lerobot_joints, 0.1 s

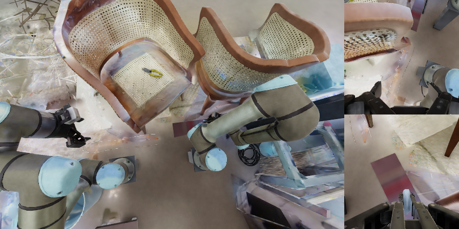R joints 22 -54 148 -160 -73 45, 275 -388 207, 14 46 -88, 90 -42 -8, 14. L joints 74 -134 112 -74 -98 -126, 210 313 725, 5 -15 -99, -94 -35 0, 84. Camera 79 7 1313, 25 -10 -96, -14 -99 7
{"right_j1.pos": 21.7, "right_j2.pos": -54.4, "right_j3.pos": 147.7, "right_j4.pos": -160.3, "right_j5.pos": -73.1, "right_j6.pos": 44.6, "right_grip.pos": 16, "left_j1.pos": 74.3, "left_j2.pos": -134.1, "left_j3.pos": 112.0, "left_j4.pos": -73.6, "left_j5.pos": -97.5, "left_j6.pos": -125.7, "left_grip.pos": 96}

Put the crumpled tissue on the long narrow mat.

{"right_j1.pos": 19.2, "right_j2.pos": -39.4, "right_j3.pos": 148.6, "right_j4.pos": -180.3, "right_j5.pos": -72.0, "right_j6.pos": 43.7, "right_grip.pos": 0, "left_j1.pos": 59.3, "left_j2.pos": -128.6, "left_j3.pos": 105.2, "left_j4.pos": -74.2, "left_j5.pos": -92.6, "left_j6.pos": -133.4, "left_grip.pos": 96}
